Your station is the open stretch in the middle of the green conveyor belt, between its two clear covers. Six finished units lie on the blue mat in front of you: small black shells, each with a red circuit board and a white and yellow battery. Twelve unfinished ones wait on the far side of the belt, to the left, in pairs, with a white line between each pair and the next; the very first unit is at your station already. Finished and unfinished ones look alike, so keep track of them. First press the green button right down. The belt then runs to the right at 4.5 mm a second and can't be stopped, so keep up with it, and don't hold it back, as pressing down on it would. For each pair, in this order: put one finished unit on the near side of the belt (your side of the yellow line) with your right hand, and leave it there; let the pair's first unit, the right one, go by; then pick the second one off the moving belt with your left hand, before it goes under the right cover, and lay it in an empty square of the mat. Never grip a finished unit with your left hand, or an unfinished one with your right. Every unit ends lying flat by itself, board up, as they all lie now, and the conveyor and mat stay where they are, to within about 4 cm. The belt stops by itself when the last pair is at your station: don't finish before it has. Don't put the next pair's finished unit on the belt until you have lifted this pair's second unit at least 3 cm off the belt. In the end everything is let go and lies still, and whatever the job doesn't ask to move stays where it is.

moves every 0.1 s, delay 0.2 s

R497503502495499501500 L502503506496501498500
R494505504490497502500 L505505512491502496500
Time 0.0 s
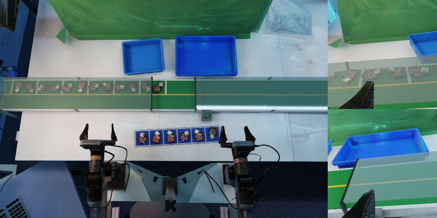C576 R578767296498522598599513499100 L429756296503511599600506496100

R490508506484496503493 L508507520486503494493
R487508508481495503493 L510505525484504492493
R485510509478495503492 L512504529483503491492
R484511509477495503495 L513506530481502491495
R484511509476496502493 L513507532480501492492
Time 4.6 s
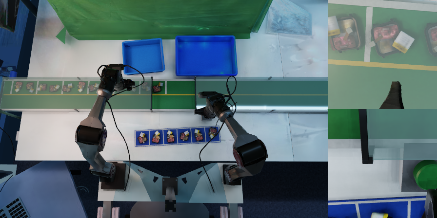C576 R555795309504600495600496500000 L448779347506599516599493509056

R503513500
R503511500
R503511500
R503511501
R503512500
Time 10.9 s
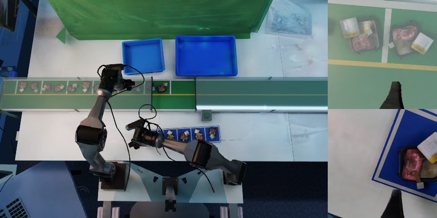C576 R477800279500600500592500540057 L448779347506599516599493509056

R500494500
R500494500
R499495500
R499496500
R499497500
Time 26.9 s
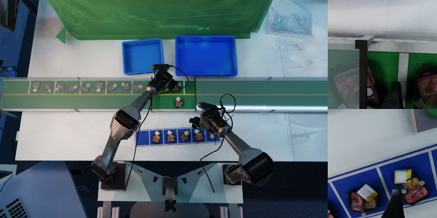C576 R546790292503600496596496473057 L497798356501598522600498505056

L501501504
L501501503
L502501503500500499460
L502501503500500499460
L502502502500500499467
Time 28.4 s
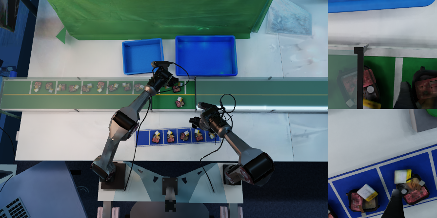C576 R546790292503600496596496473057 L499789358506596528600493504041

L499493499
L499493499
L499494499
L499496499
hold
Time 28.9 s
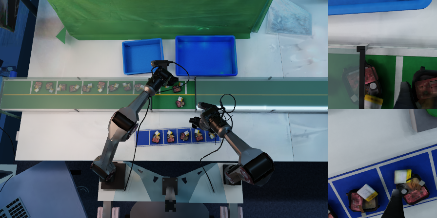C576 R546790292503600496596496473057 L499787358506596529600492504041

hold
L499502499
L499502499
hold
hold
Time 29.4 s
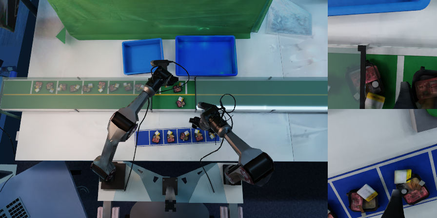C576 R546790292503600496596496473057 L499787358506596529600492504041

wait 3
L495500489
L490500477
L486499468500500500490
L487498465
L489498465501500500490
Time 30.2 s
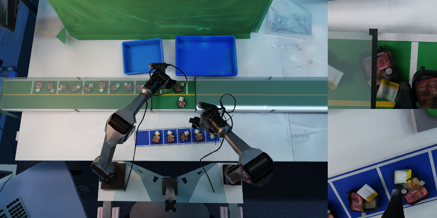C576 R546790292503600496596496473057 L494787351505596526600494504041

L488499465
L487499465501499501490
L486499465
L486499465501499501490
L485500464
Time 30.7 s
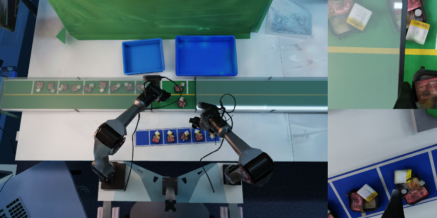C576 R546790292503600496596496473057 L488786335504597525600495504041

L486500465501500501490
L485500465
L485500464500500500490
L485500465
L486504465500499501490
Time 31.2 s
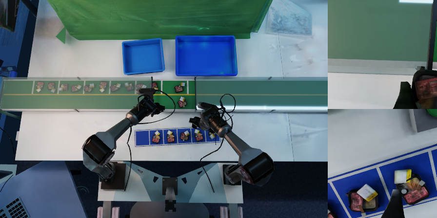C576 R546790292503600496596496473057 L480785318502597524600496504041

L486509465
L487511466
L487514469
L490514474
L492513479501500500490
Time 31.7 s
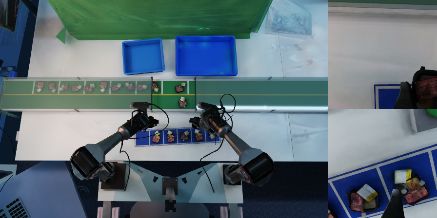C576 R546790292503600496596496473057 L472789301501597523600498505041

L494511484
L496509487
L497508490
L498506492
L498505494
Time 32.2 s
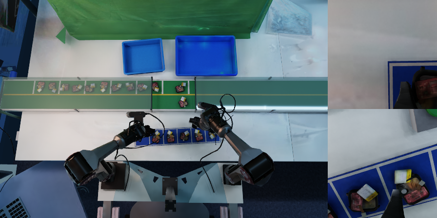C576 R546790292503600496596496473057 L469792294501597523600498505041

L499505495
L499505495
L499505495
L499504496
L500503499
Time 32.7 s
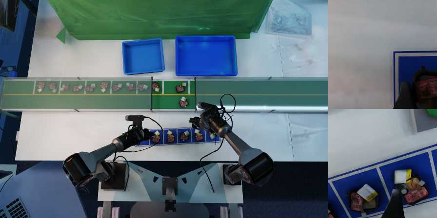C576 R546790292503600496596496473057 L468794291501597523600498505041

L501502501
L502501502
L502501501
L501501501
hold
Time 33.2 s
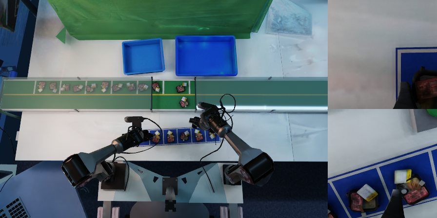C576 R546790292503600496596496473057 L468794291501597523600498505041

hold
hold
hold
L502508500
L503514500
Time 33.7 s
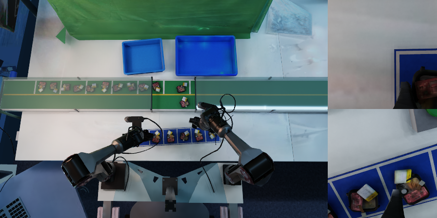C576 R546790292503600496596496473057 L468795291501597524600497505041

L504517500
L503514500
L502512500
L500511500
L500511500
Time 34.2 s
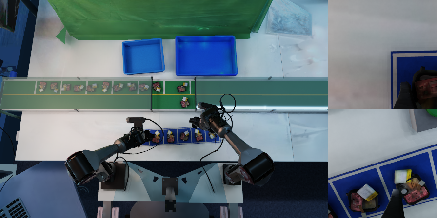C576 R546790292503600496596496473057 L469799291502597525600497504041

L500510500
L499510500
L499509500
L499508499
L499507499
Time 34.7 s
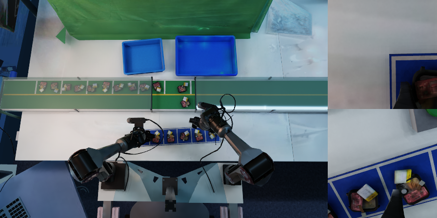C576 R546790292503600496596496473057 L470803291502597525600497504041

L499505499498500501516
L499504500498500501516
L499503500499500501513
L499502500
hold
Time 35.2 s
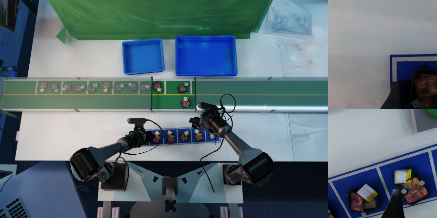C576 R546790292503600495596496473057 L469804291502597524600497504056

L499502500
hold
hold
hold
hold
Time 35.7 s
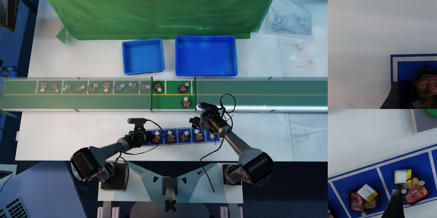C576 R546790292503600495596496473057 L469804291501597524600498504056

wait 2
L500486499
L500472498499501500500
L496464509498504501500
L491463520496507503500
L488465527496509504500
L491475519497508503500
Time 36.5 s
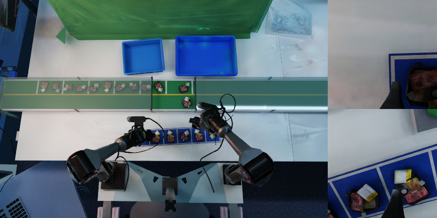C576 R546790292503600495596496473057 L468795295501598521600499500056

L490479521497511502500
L488481527496515502500
L489484526496515502500
R486502496 L489490526496518503500
R472504492 L488494527496520503500
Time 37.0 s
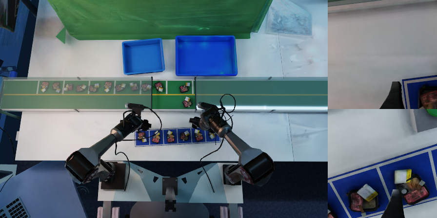C576 R546789292503600495596496473057 L465787306501599517599502483056

R461505489 L489496527497520503500
R456506490 L490496524497519502500
R454507491 L492497521498518502500
R467506494 L494497513498512501500
R467506494 L495497513498512501500
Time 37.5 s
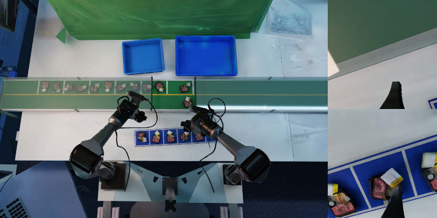C576 R532791287503600495596496473057 L461787317502599513591503459056

R464506493 L494497515498512501500
R457507491 L493497519498515501500
R467505494 L494498514499511501500
R467506494 L494498514498512501500
R464507493 L494497515498512501500
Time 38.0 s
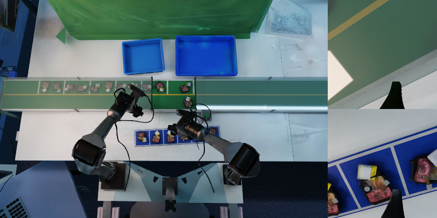C576 R519793284503600495596496473057 L459787323503599511583504445056

R458508490 L493497519498515501500
R469506492 L495497513499511500500
R469506492 L494497514499512500505
R467507491 L494497516498513500505
R461508489 L493497520498515500500
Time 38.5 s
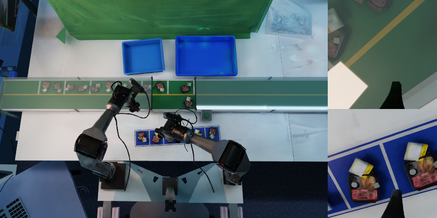C576 R505795281501600496596498473057 L457787329504600509574503433058

R473506492 L495497513499511500500
R476506493501499497500 L493497516499514500500
R478506493501499497500 L492496519498516500500
R481505494 L493496518498515500500
R490504496 L494497516499514500500
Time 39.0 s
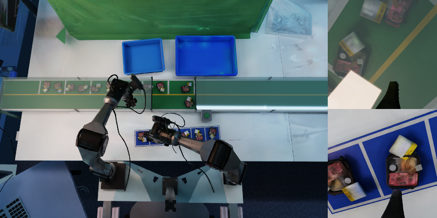C576 R491797278501600496596498473057 L454786338505600506558502418060

R497503499 L495497514499512500500
R500503501 L495497513499511500500
R501503501 L496496511499510500500
R501503501 L497497508499508500500
R501503500 L498497506499507500500
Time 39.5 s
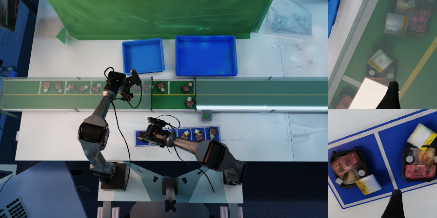C576 R489797277502600496596497473057 L452787344506600505545502411060

R501502500 L498497506499506500500
L497497506499506500500
L497496506499506500500
L498496504499504500500
L500497501
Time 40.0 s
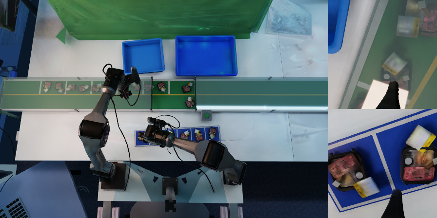C576 R489798277504600497596496473057 L450787347506600504537502407060

L501497499
L501497498
L501497498
L501497498
L501497499
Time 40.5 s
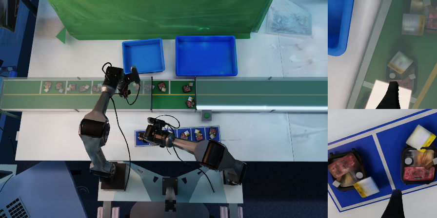C576 R489798277504600497596496474057 L450786348506600503535501406060

L501498499
hold
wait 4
R499511504499501500500
R499522508
R499526508
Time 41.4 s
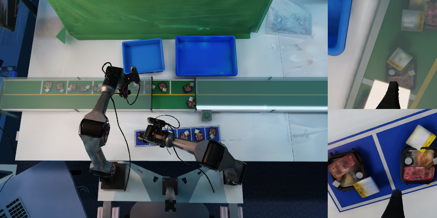C576 R489799277505600496596494474057 L450786347506600503535500406060

R499525507
R501519504
R501515502
R501511502
R501508502
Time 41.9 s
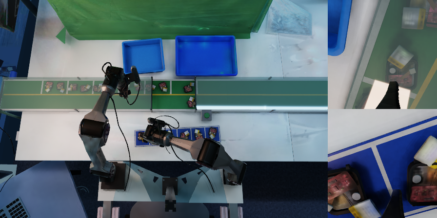C576 R489806278505600496596494473057 L450786347506600503535500406060

R501506502
R501504502
R502504502
R502503502
R502503502500501501460
R501502501500501501460
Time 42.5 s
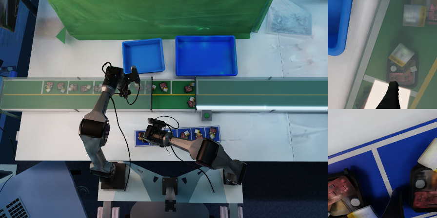C576 R489808279505600496596495473050 L450786347506600503535501406060

R500501501500501500467
R500501500500501500473
R500500500500501500473
R500500500500501500473
R500491500
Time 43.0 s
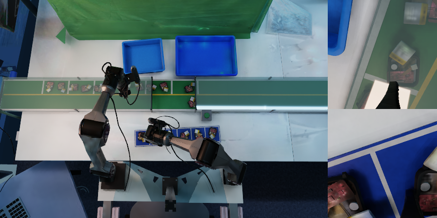C576 R489808279504600496596495473036 L450786347506600503535501406060

R500481500
R500474500
R499468501
R498474500
R498482500
R499488500
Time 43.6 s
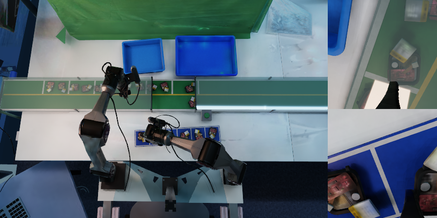C576 R489802279505600496596494472036 L450786347506600503535501406060

R498490500
R498490500
R498490500
R498491500
R499494500
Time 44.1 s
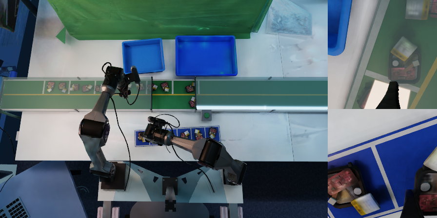C576 R489801279505600496596495472036 L450786347506600503535501406060

R499497500
hold
hold
hold
hold
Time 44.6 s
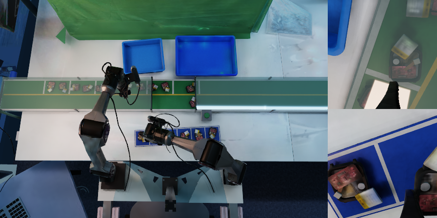C576 R489799279504600496596495472036 L450786347506600503535501406060

R503492509500503501490
R507483519501506502490
R511478530501510503490
R513477536501512504490
R513478538501513504490
R514486539501513503490
R515492540501514503490
